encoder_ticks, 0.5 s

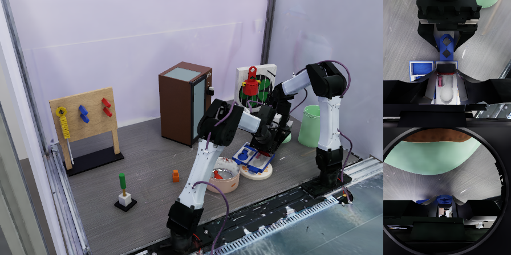R joints -5 107 65 -58 -14 56, 264 -258 28, -14 25 -96, -88 -48 0, 38. L joints -66 124 89 -8 -3 -3, 234 -198 50, 35 -64 -68, -88 -48 0, 48. Camera -624 606 853, 75 -40 -52, -47 -88 0
1994,3260,2784,1392,1890,2682,38,1296,3461,3057,1960,2011,2014,48

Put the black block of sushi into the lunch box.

1994,3260,2784,1392,1891,2682,0,1295,3454,3069,1945,2009,2017,4
